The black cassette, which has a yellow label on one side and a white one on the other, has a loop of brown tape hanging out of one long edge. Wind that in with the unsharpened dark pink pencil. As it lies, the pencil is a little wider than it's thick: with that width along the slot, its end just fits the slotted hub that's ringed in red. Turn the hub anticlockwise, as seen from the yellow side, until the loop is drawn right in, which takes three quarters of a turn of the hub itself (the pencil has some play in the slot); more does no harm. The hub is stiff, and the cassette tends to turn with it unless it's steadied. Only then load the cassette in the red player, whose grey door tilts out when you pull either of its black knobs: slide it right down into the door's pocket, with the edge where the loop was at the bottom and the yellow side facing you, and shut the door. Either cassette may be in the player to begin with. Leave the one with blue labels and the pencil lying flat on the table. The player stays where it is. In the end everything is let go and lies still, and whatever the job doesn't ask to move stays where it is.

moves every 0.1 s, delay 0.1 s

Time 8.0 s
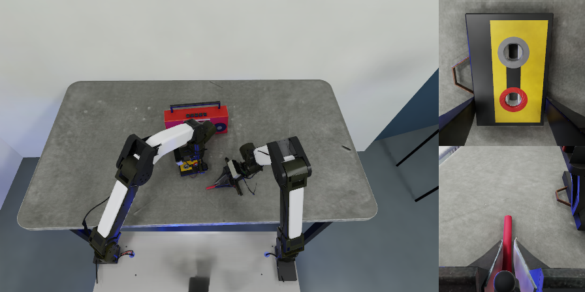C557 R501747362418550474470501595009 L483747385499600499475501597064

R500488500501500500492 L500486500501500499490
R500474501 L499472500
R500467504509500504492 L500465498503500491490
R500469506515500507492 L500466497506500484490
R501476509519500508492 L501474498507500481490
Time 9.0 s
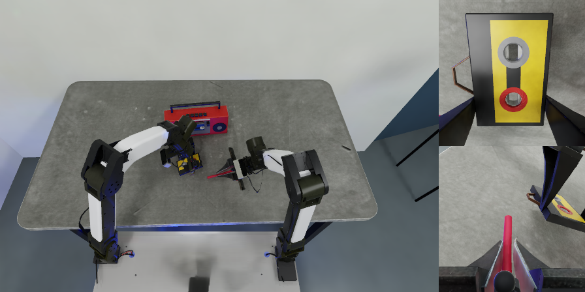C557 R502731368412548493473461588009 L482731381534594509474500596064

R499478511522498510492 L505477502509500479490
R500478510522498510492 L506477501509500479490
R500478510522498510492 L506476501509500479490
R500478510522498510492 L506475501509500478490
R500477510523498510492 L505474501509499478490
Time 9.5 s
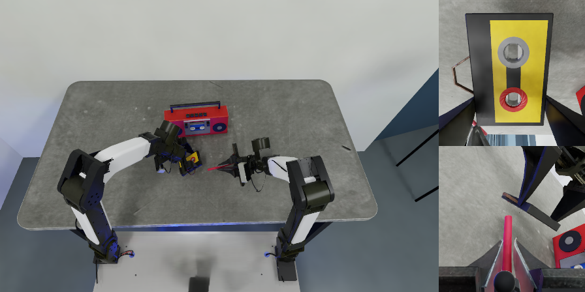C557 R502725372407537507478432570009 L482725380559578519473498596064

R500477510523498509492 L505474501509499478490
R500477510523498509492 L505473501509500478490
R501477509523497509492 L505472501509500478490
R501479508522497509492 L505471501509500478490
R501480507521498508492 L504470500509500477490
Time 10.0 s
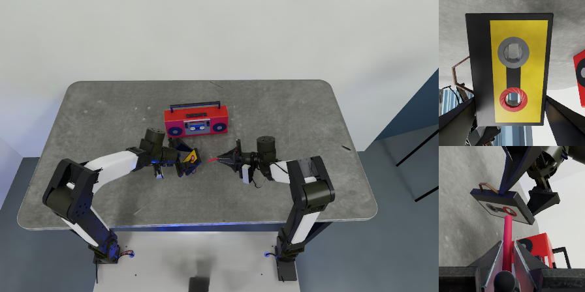C557 R502716378403521516488410542009 L482718378579555527470498595064

R501480507521498508492 L503470499510500477490
R502480508521498508492 L503469499510501478490
R501481507521498508492 L503468499511501478490
R499481506521499508492 L502468498511500478490
R494485502515499506492 L501474497508500483490
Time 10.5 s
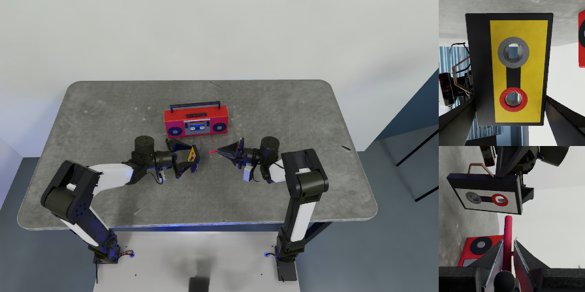C557 R502709382402503519499401511009 L483711377591526532467498594064

R492490498508499503492 L501477499507501488490
R491495497504499502492 L501483499505501492490
R493498499 L500487499504501493490
R493498499 L500487498504501494490
R493498499501500501492 L500487498505501494490
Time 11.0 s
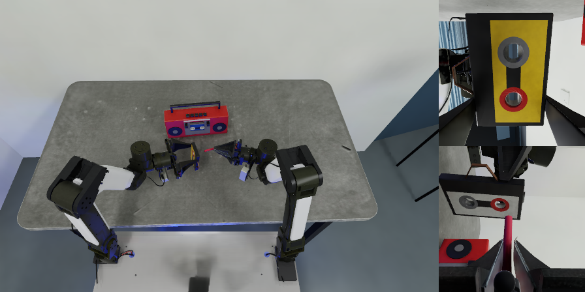C557 R499706381402496517503400499009 L483706377593511534466498594064

R493498499502500501492 L500487498505501494490
R495498500 L500489498504501496490
R498499501 L500490499504501497490
L500491499503500498490
L500491499503500498490
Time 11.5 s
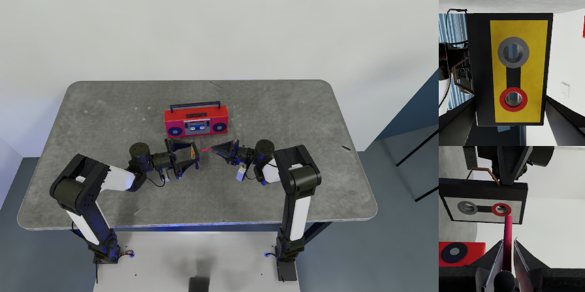C557 R496705381402495517504400497009 L483705377594507534466498594064

L500491499503500498490
L500493499503500498490
L500496499
L500498500
hold
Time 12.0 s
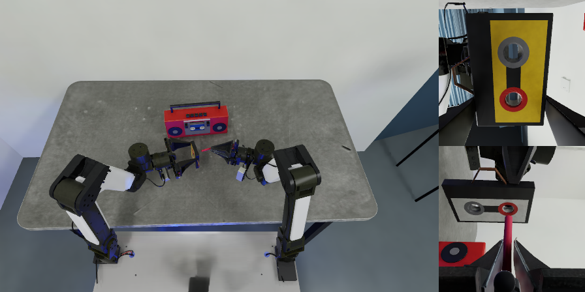C557 R496705381402495517504400497009 L483703376594504534466496594064

hold
R498500501
R496501501
R494501501500501500492
R493501501
R493500500
R492501498
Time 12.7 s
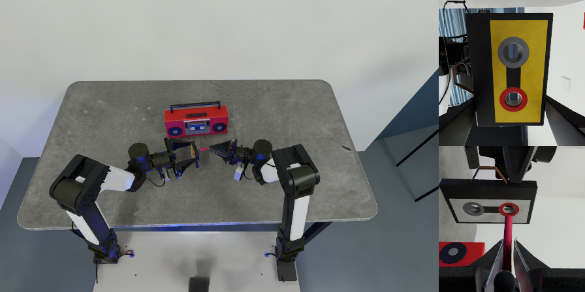C557 R494705381402495518505400497009 L483703376594504534466496594064

R494501498
R494500498
R493500498
R492500497
R492500497
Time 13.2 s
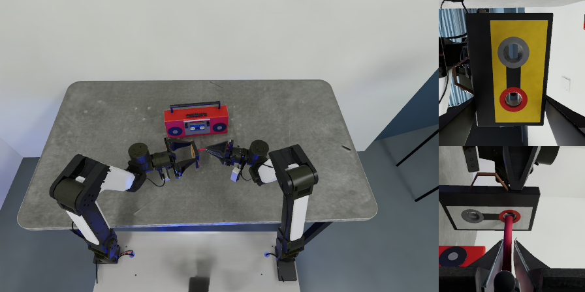C557 R491705381402495518504400497009 L483703376594504534466496594064

R492500497
R492499497
R493499498
R493499498
R493499497
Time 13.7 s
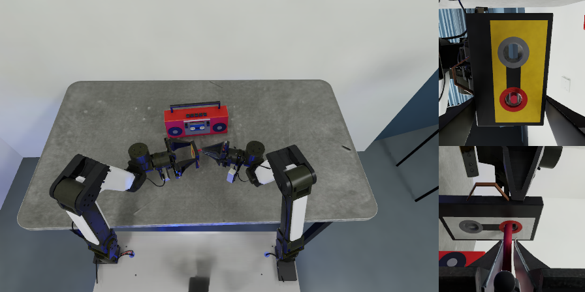C557 R488705379402495518504400497009 L483703376594504534466496594064

R493499498
R496499499
hold
hold
hold
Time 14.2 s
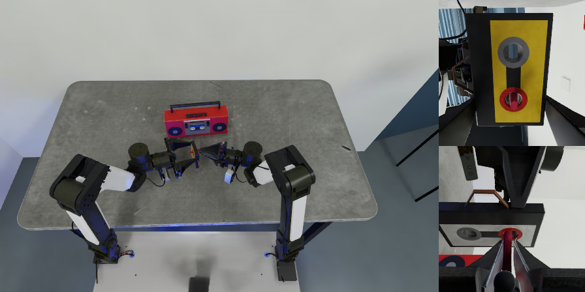C557 R486705379402495518504400497009 L483703376594504534466496594064

L500500500513501505490
R499499501 L500500500525501509490
R499498501 L500500499542502515490
R499497501 L500499499553502519490
R500496501 L500499500559502521490
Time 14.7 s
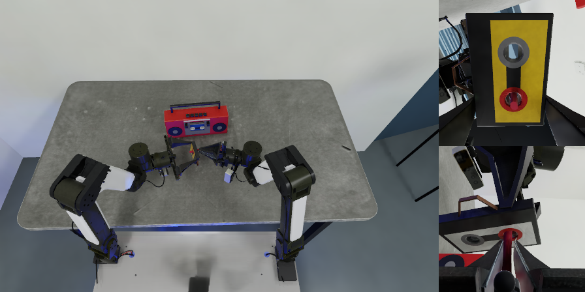C557 R486705379402496518504400497009 L483703376594504534471460587064

R500496501 L500499500561502521490
R500496500 L500499500562502521490
R500496500 L499499500562502521490
R500496499 L499499501562502521490
R501496498 L500499501563503521490
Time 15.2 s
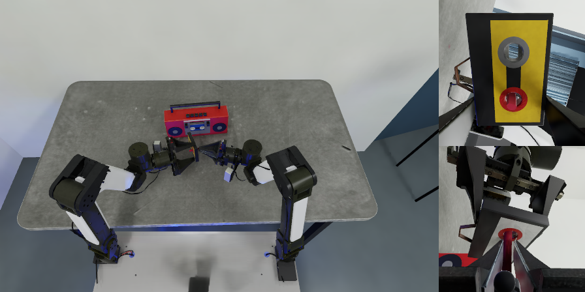C557 R485703380402496518504400497009 L483703376594505534498402519064

R501496497 L500498500563503522490
R501497496 L500499500563502522490
R501498496 L500499500562502521490
R501499496 L500499500562502521490
R501500495 L500499500562502521490
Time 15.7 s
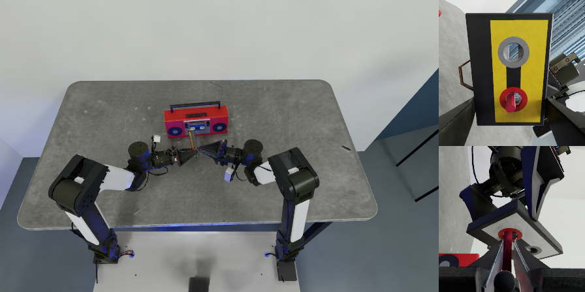C557 R486702379402495518504400497009 L483703377594505534528431433064

R501500495 L500499500562502521490
R501501496 L500499500562502521490
R501501496 L500498500562502521490
R501502496 L500498499562502521490
R501503496 L500499499562502521490
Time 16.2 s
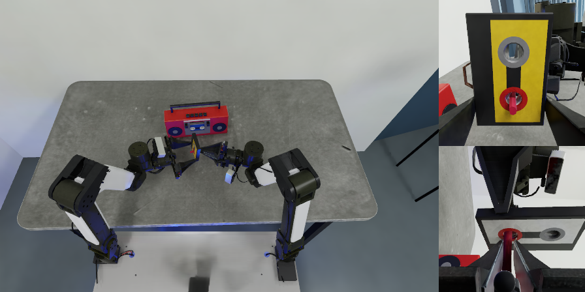C557 R486702377402495518504400497009 L483703377594505534532524408064

R501504497 L500499499562502521490
R500504498 L500499500562502521490
R500504500 L500500500561502521490
R500504500 L500500500560502521490
R500504501 L500500499560502521490
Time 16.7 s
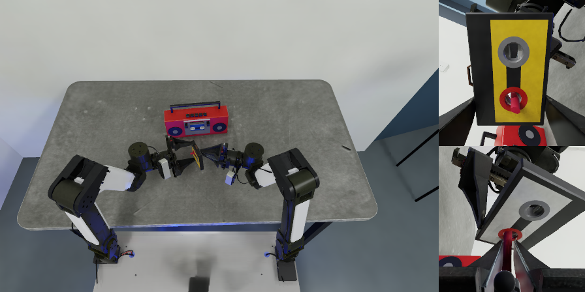C557 R487703376402495518504400496009 L483702377594504534507595470064

R499504501 L500501499560502521490
R499504502 L500501499560502521490
R499504502 L500501499560502521490
R499503502 L500501500560502521490
R499502503 L500501499560502521490
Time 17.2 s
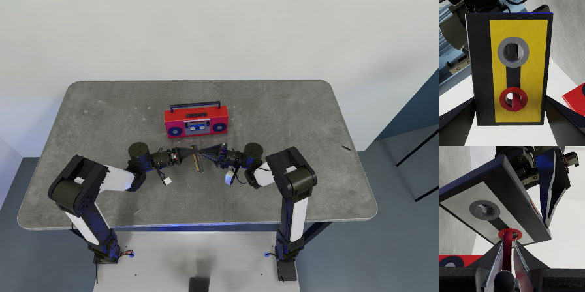C557 R486705377402495518504400496009 L483702376594504534476578558064

R499501503 L500501500554502519490
R499501502 L500501500547502516490
L500502499528501510490
L500501499513501505490
L500501499504500502490
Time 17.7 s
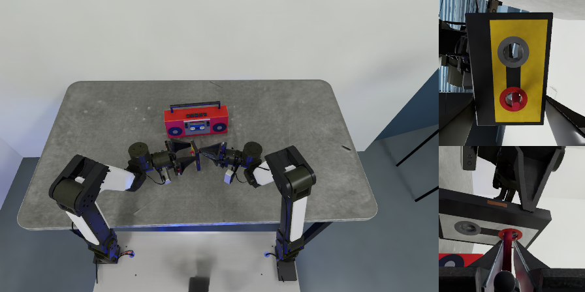C557 R486705379402495519504400496009 L483702376594504534466517593064

hold
hold
hold
hold
hold
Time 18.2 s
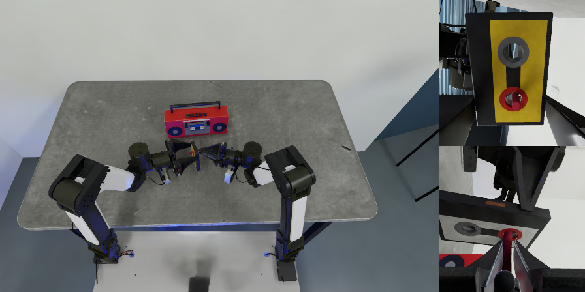C557 R486705378402495518504400496009 L483703376594504534466516593064

R514501505
R527501509499500499492
R530506509492502497492 L498500502
R527511508485504495492 L497500504
R511512495483499495492
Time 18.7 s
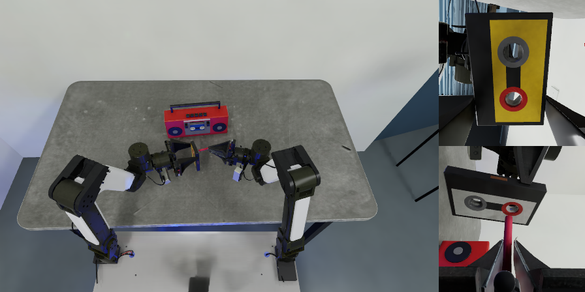C557 R494706381402499520502400501009 L483703376594505534466516593064

R505513493484499495492
R501512493484500495492 L492501499498497498490
R501512493485500495492 L484503497496494496490
R501512493485500495492 L473505497493489494490
R501512493486500495492 L466505497492486492490
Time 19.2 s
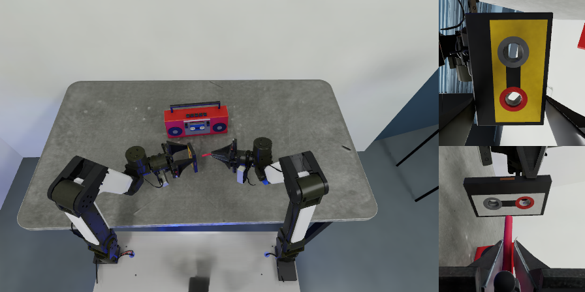C557 R497712378402512517493405529009 L478705375591503540460521589064

R501511493486500494492 L463505497491485491490
R501511494486500494492 L464504497491485491490
R501511493486500495492 L464504497491485491490
R501511492486500495492 L463505497491485491490
R501510492486500495492 L466504498491487492490
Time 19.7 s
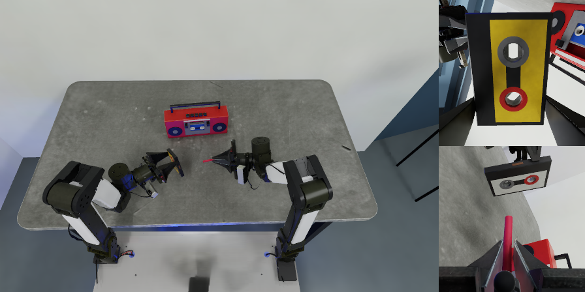C557 R498717376404523514486414548009 L462708373580500559445537575064

R501510493486500495492 L471504497492488493490
R501510493486500495492 L483502498485493487490
R501510492486499495492 L494500500479497480490
R501510492486499495492 L499500500468500469490
R501510492486499495492 L499501500460500462490
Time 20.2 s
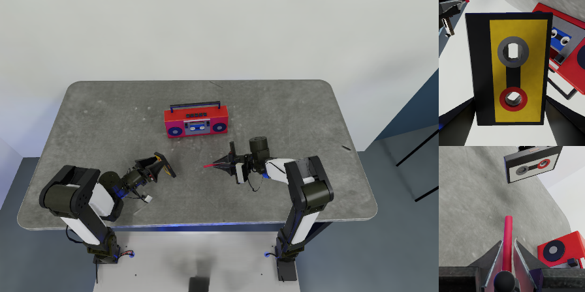C557 R498722373406533508480428567009 L453709372572500569447564556064

R501511491486500495492 L499501500456500459490
R501512491485500495492 L500501500455500458490
R501511492485500495492 L500502499454501457490
R501511491485499495492 L500502499454501457490
R501511491485499495492 L500502499454501457490
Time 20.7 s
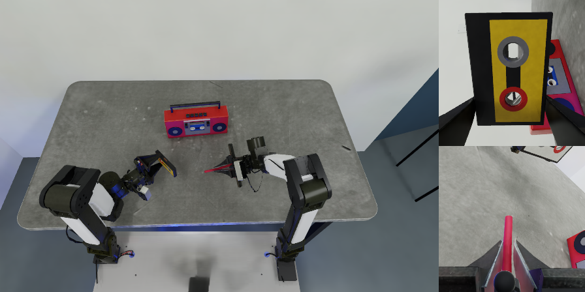C557 R499727370409541499475447581009 L453709372572499570502600499064

R501511491485499495492 L499502500454501457490
R501510491485500495492 L499501500454501457490
R501510490485500495492 L500501499454501458490
R501511490484500495492 L501502499454501458490
R501511490484499495492 L501503499453501457490
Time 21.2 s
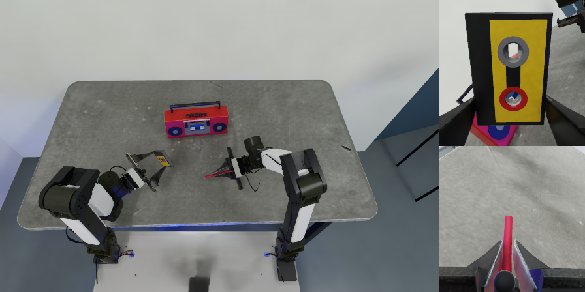C557 R500732367413547489472469591009 L452709372571499570558557442064

R501510491485499495492 L500502499453501457490
R502510490485499495492 L500502499454501457490
R502515490485500495492 L500502499456501459490
R501517491487500496492 L500501499460501463490
R501514493490500497492 L500500499470501472490
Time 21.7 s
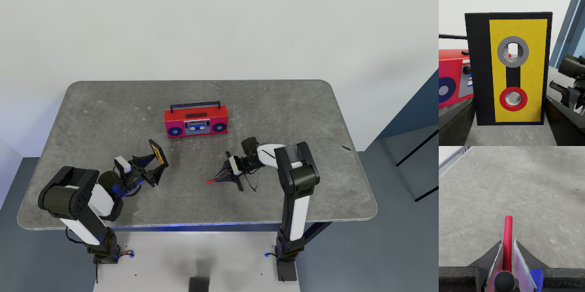C557 R501738364417551478471493595009 L452709372571500570566467433064

R500511496495499499492 L501500499479501481490
R500509497 L501500499486501486490
R500508498 L500500499489501490490
R499507499 L500500499492501491490
R499507499 L501500499492501492490
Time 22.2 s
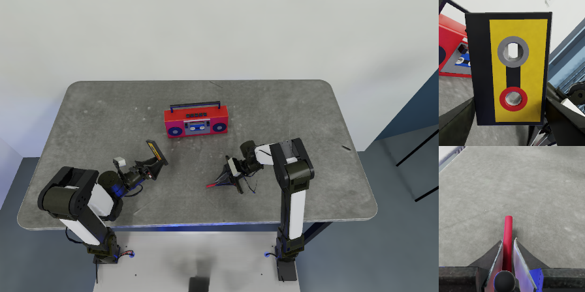C557 R501744363418551474471500596009 L452710373571501570552433447064

R500507498500499500492 L501499499492501492490
R500507498 L500499499493501493490
R500505498 L501500499495501495490
R500502498 L501500499497500498490
hold
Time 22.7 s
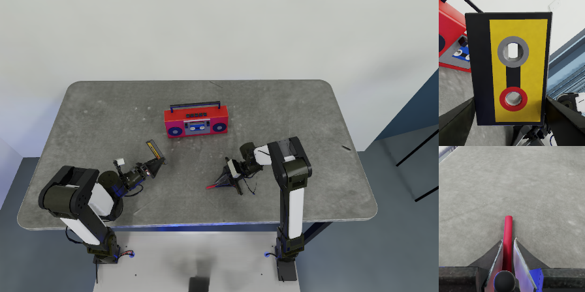C557 R501746363418551474471501596009 L452710372572500570545423454064

hold
hold
hold
hold
hold
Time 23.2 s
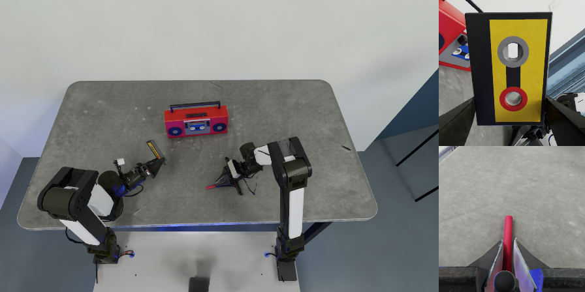C557 R501746363418551474470500595009 L452710372572501570545423455064

hold
R500501499499500500540
R500501500499500500540
R500500500500500500540
R500500501501500499540
R500501502501500499532
